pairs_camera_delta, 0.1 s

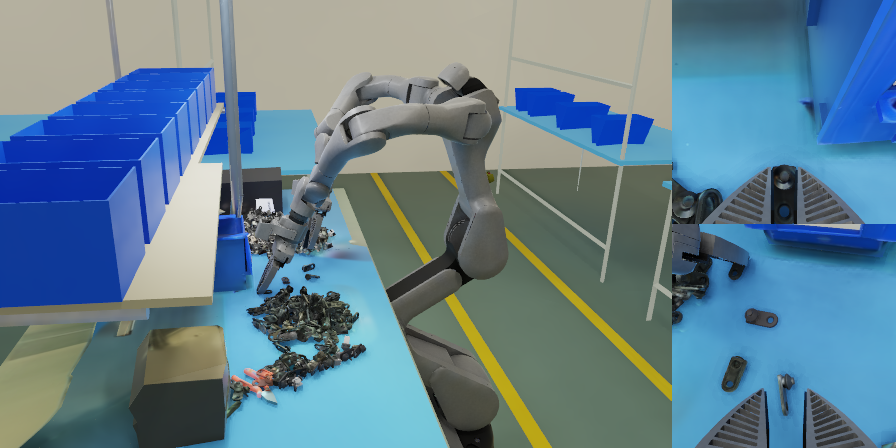R -91 66 2023, -20 98 -5, -50 -6 86, 31. L -225 193 1865, -45 86 24, -15 -34 93, 18. Camera 841, 0 -94 -34

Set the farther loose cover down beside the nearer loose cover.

R: position x=+0 y=+0 z=+0 rotation rx=+0.0 ry=+0.1 rz=+0.0 grip=+1 | L: position x=+3 y=-14 z=-4 rotation rx=+0.0 ry=+0.0 rz=+0.0 grip=-8
